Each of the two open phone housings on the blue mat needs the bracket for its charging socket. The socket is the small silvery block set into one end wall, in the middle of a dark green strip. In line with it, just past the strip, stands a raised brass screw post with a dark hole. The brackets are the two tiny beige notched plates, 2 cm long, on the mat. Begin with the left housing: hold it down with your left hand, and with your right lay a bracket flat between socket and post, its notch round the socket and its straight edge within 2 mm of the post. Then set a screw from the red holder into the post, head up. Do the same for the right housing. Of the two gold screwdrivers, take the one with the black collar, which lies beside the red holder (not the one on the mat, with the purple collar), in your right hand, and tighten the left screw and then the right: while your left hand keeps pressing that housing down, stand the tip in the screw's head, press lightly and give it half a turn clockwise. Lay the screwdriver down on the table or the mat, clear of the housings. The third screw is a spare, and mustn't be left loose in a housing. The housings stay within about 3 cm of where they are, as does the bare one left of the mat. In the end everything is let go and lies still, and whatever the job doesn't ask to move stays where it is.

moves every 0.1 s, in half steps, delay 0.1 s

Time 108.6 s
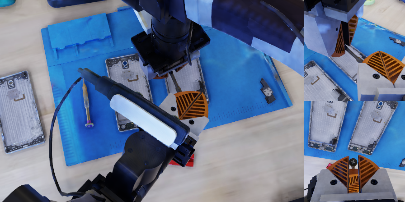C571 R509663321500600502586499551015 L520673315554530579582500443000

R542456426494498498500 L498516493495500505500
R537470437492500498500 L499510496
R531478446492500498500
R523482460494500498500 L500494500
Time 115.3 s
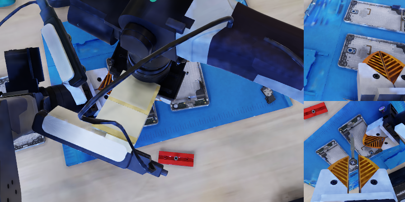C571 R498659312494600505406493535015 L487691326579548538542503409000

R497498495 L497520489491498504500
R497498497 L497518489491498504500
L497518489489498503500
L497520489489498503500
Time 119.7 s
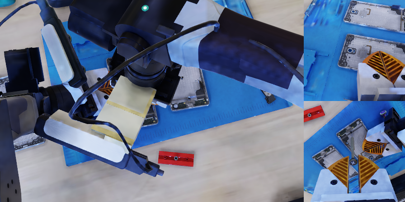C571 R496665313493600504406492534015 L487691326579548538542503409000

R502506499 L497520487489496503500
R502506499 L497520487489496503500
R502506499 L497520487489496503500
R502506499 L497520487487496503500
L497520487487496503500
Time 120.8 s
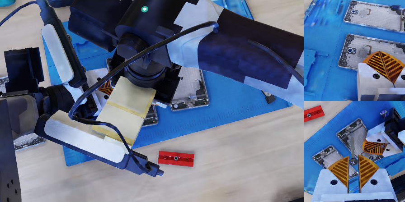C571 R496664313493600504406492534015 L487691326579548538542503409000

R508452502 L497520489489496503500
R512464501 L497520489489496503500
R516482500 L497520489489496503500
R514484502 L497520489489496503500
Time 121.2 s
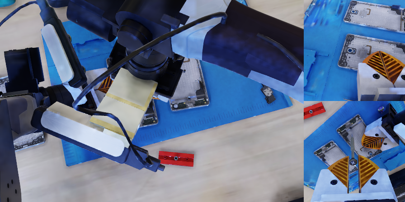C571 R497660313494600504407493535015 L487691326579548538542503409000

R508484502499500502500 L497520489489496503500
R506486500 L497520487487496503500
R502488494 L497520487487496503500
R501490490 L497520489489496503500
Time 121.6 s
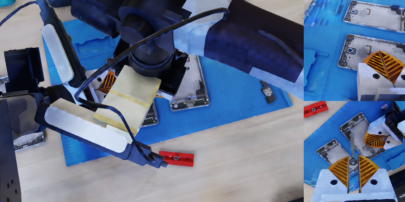C571 R498660314494600504407493536015 L487691326579548538542503409000

R499492489 L497520489489496503500
R497492489 L497520489489496503500
R496488491 L497520489489496503500
R494486492 L497520489489496503500
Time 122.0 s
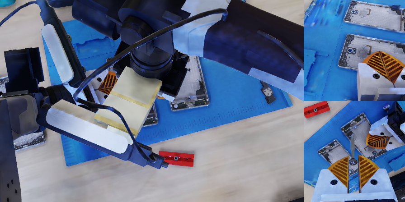C571 R499661314496600503407495536015 L487691326579548538542503409000

R494486492 L497520489489496503500
R491484494503498505500 L497520489489496503500
R493484494503498505500 L497520489489496503500
R491484494503498505500 L497520489489496503500
R493484494503500505500 L497520489489496503500
R494484498503500505500 L497520489489496503500
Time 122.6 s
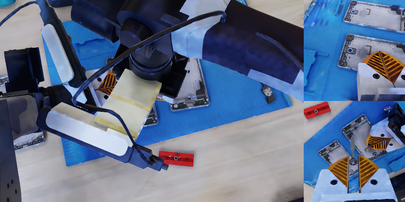C571 R498661313496600503407495535015 L487691326579548538542503409000

R496484501 L497520489489496503500
R498488501 L497520487487496503500
R498492501 L497520487487496503500
R498494501 L497520489489496503500
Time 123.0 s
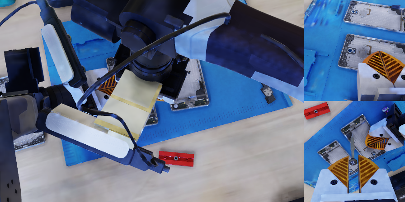C571 R498659312494600504407493535015 L487691326579548538542503409000

R498496501 L497520489489496503500
R498498501 L497520489489496503500
L497520489489496503500
L497520489489496503500
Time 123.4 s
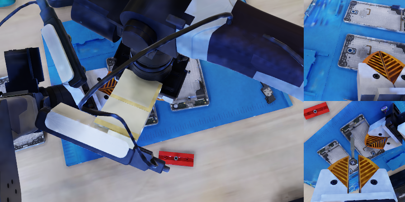C571 R498659312494600504407493535015 L487691326579548538542503409000

L497520489489496503500
R496502499 L497520489489496503500
R494504498 L497520489489496503500
R492510498 L497520489489496503500
R490514497 L497520489489496503500
R490518497 L497520489489496503500
R495524497 L497520487487496503500
R499528498 L497520487487496503500
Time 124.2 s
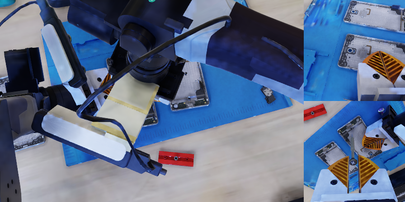C571 R496659312492600505407491535015 L487691326579548538542503409000

R502530499 L497520489489496503500
R505528497 L497520489489496503500
R507526496497500495500 L497520489489496503500
R507524496497500495500 L497520489489496503500
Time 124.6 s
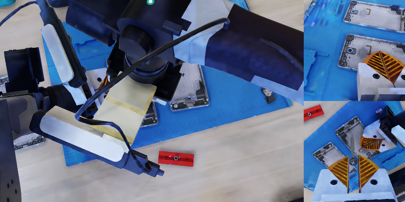C571 R495659312491599505407489535015 L487691326579548538542503409000

R509524496498500493500 L497520489489496503500
R507520496497500495500 L497520489489496503500
R507518496497500495500 L497520489489496503500
R505514497 L497520489489496503500
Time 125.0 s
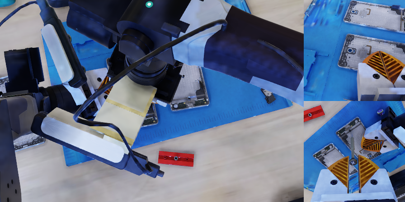C571 R496662312492600505407491535015 L487691326579548538542503409000

R502508499 L497520489489496503500
R500506500 L497520489489496503500
R502506501 L497520489489496503500
R502504501 L497520489489496503500
R502504501 L497520487487496503500
R500504500 L497520487487496503500
R500504500 L497520489489496503500
L497520489489496503500
L497520489489496503500
L497520489489496503500
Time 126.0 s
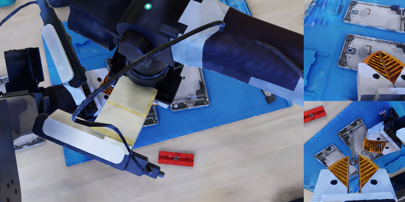C571 R496662312493600504407492535015 L487691326579548538542503409000

L497520489489496503500
L497520489489496503500
L497520489489496503500
L497520489489496503500
R500502500 L497520489489496503500
R500504500 L497520489489496503500
R500506500 L497520489489496503500
R499510502 L497520489489496503500
R499512502 L497520487487496503500
R498514501 L497520489487496503500
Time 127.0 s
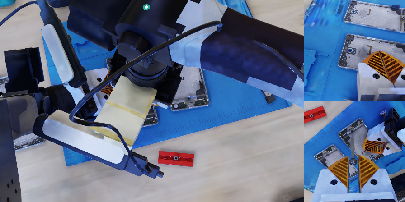C571 R496663312493600504407492535015 L487691326579548538542503409000

R498514501 L497520489489496503500
R498514501 L497520489489496503500
R498514501 L497520489489496503500
R498514501 L497520489489496503500
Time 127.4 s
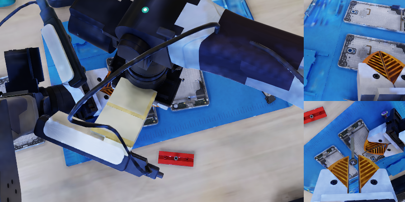C571 R496665312494600504407493535015 L487691326579548538542503409000

R498510501 L497520489489496503500
R498508501 L497520489489496503500
R500506500 L497520489489496503500
R500506500 L497520489489496503500
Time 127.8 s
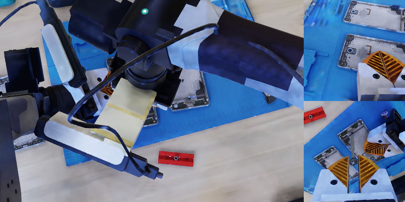C571 R496665312493600504407492535015 L487691326579548538542503409000

R500506500 L497520489489496503500
R500506500 L497520489489496503500
R500506500 L497520489489496503500
R500506500 L497520489489496503500
R500506500500508500500 L497520487489496503500
R500506500499516502500 L497520487487496503500
R502506499498540501500 L497520487487496503500
R505506497495562503500 L497520489489496503500
R507508496493586504500 L497520489489496503500
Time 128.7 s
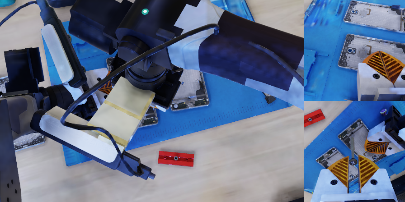C571 R496665312494600504413492548015 L487691326579548538542503409000

R508508494493604504500 L497518489489498503500
R506508491491614504500 L497518489489498503500
R507508489491620504500 L499518489489498503500
R505508489491624504500 L497518489489498503500
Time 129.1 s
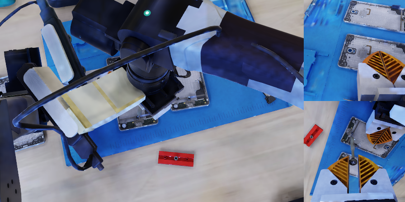C571 R498665311494600504447493585015 L487691326579548538542503409000

R505508489490626506500 L497518489489498503500
R503508488490626506500 L497518489489498503500
R501506488490626506500 L499518489489498503500
R497506489491626504500 L499518489489498503500
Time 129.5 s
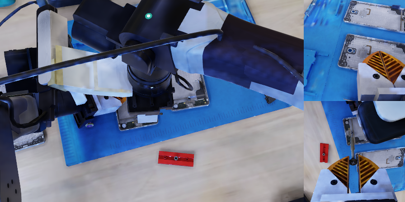C571 R498665309494600503504497600015 L487691326579548538542503409000

R496506491493626504500 L497518489489498503500
R494506492493626504500 L497518489489498503500
R494506492493628504500 L499518489489498503500
R491506494490628506500 L497518489489498503500
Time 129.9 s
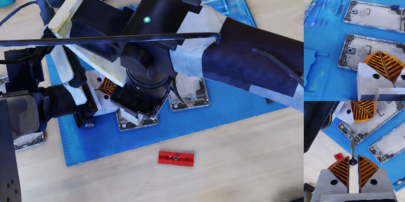C571 R498665307494600503560501580015 L487691326579548538542503409000

R491506496490628506500 L497518489489498503500
R488506497491626504500 L497518489489498503500
R488506499493626504500 L497518489489498503500
R487506501493626502500 L499518489489498503500
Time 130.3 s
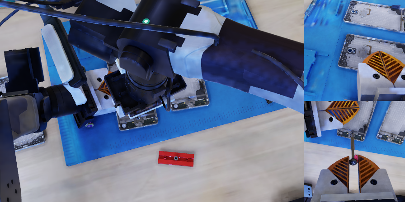C571 R496665306493600503592505539015 L487691326579548538542503409000

R487506503491626502500 L497518489489498503500
R486506507491624502500 L497518489489498503500
R488506507493624502500 L497518489489498503500
R490506508493608502500 L499518489489498503500
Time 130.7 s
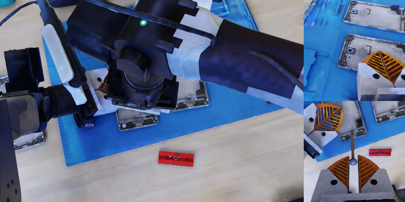C571 R494665306492600503596508473015 L487691326579548538542503409000

R492506508494594500500 L497518489489498503500
R494506509496566499500 L497518489489498503500
R496506507499544498500 L497518489489498503500
R498506506499524498500 L497518489489498503500
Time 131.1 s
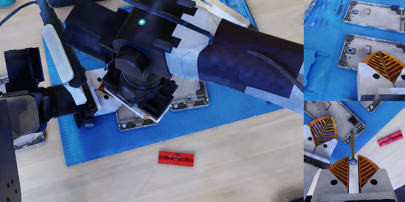C571 R493665306492600503579508440015 L487691326579548538542503409000

R500506506501514496500 L497518489489498503500
R501506504501508496500 L497518489489498503500
R501506504 L499518489489498503500
R501506504 L497518489489498503500
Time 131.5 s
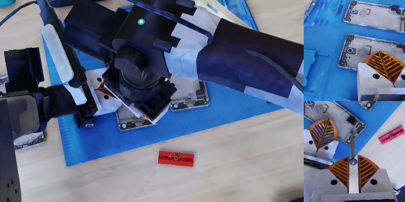C571 R493665306492600503575508435015 L487691326579548538542503409000

R501506504 L497518489489498503500
R501506504 L497518489489498503500
R503506505 L497518489489498503500
R501496504 L497518489489498503500
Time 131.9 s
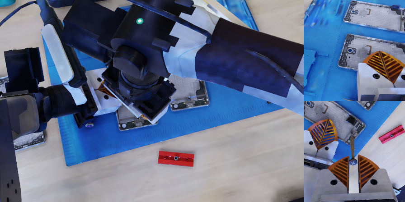C571 R493665306492600503575508434015 L487691326579548538542503409000

R503484505 L499518489489498503500
R509468506503492497500 L497518489489498503500
R515452506503484497500 L497518489489498503500
R530450510505468497500 L498516491489498503500
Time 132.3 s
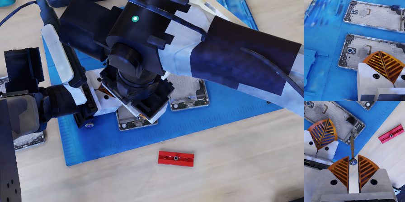C571 R493664306494600502575506435015 L487691326579548538542503409000

R542456513505454495500 L498514493489498503500
R561470518506434493500 L500502500489498503500
R571470523505418495500 L502492507489498503500
R581470523507400498500 L504476509491496502500
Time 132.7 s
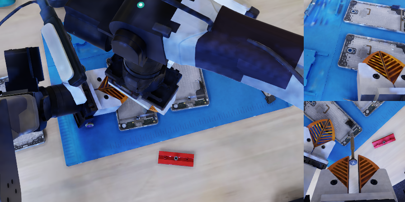C571 R498662309497600500589502455015 L487691326579549537542501409000

R585468522507386498500 L500460515495496503500
R585466522506372500500 L500444515
R582468526504362499500 L502426517
R580472527504354499500 L526416527506506500500
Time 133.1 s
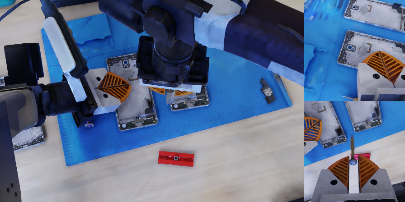C571 R510661313500600499600500505015 L486690325577554535544495410000

R576474526504348501500 L551410542511514497500
R567474522504342501500 L591418557512526495500
R557474521503340503500 L616430563510534492500
R541474519505340505500 L622450561506536491500
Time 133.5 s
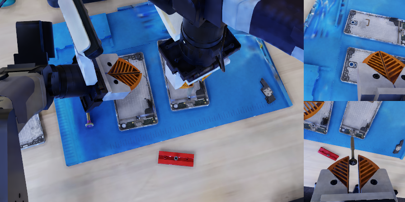C571 R520661318502600497574500567015 L497682332579554528534499406000

R529476516505340505500 L619464552502534492500
R519476513505346505500 L580478533502524492500
R512474511505350505500 L550488521504516491500
R508474510504360507500 L524502510506510491500
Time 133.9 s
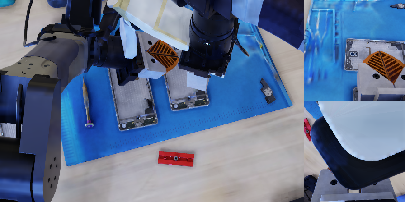C571 R523661320503600498511502599015 L512685338582555514520496402000

R506474510502368507500 L513510512509506490500
R504474509502382507500 L513506514513506489500
R499474510504392507500 L512504516515506490500
R498474508504410507500 L513498514515506490500
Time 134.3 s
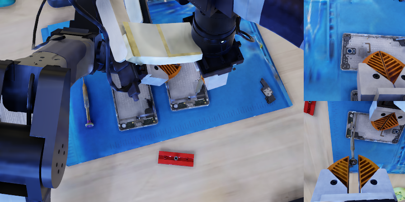C571 R524661322503600497456504589015 L512691337583555513519494402000

R497474510504424507500 L510506511513504491500
R496476507504444507500 L507512506510502494500
R497478505505460505500 L503518503507502496500
R496480501505476505500 L501518502
